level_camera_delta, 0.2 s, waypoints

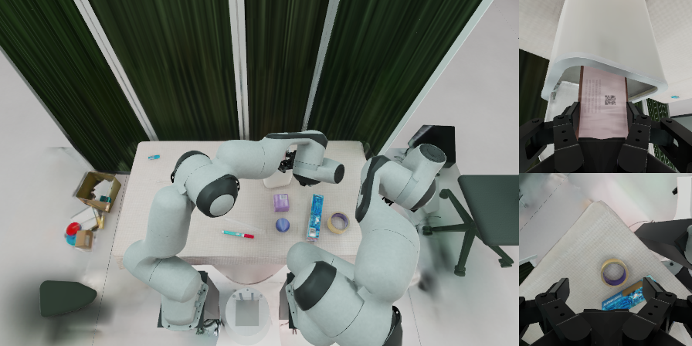R 462 940 426, -1 100 0, -71 -1 -71, 85. L 117 1051 694, -54 61 59, -74 0 -67, 51. Camera 1250, 1 86 51, 100 -2 0

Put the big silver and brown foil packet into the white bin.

R500500500500500500501 L499500500500500500517
